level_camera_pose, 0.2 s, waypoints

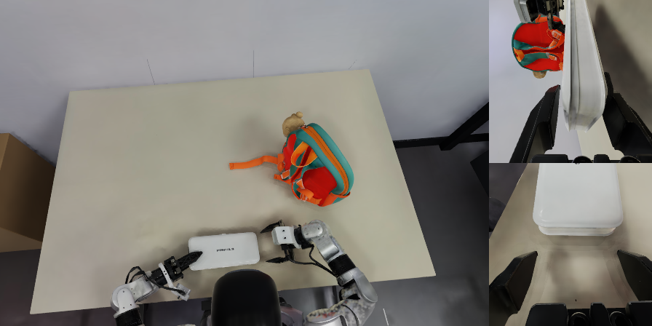R 66 985 178, -83 53 -15, -17 2 99, 81. L -136 944 144, 82 21 53, -21 98 -5, 35. Camera 1012, 0 91 42, 100 0 0
R516746295417553485483502599081 L466736286582521553479598495035

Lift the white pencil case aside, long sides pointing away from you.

R522740294416553485484502599081 L459735287574518564483598492015
